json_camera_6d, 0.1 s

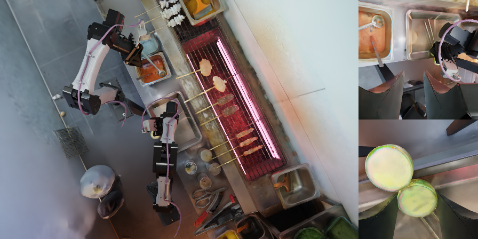R -104 46 1330, -53 20 82, -18 -98 12, 50. L -173 -249 1024, 66 17 74, 38 77 -51, 26. Camera 1364, 0 -5 -100
{"right": {"position": [-0.104, 0.046, 1.330], "rotation": [-0.828, 0.083, -0.555, -0.181, -0.976, 0.123], "gripper": 0.050}, "left": {"position": [-0.173, -0.249, 1.024], "rotation": [0.653, -0.616, -0.440, 0.379, 0.769, -0.514], "gripper": 0.026}}

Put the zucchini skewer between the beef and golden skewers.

{"right": {"position": [-0.104, 0.045, 1.319], "rotation": [-0.828, 0.083, -0.555, -0.180, -0.976, 0.122], "gripper": 0.007}, "left": {"position": [-0.172, -0.249, 1.024], "rotation": [0.653, -0.616, -0.441, 0.379, 0.769, -0.514], "gripper": 0.027}}
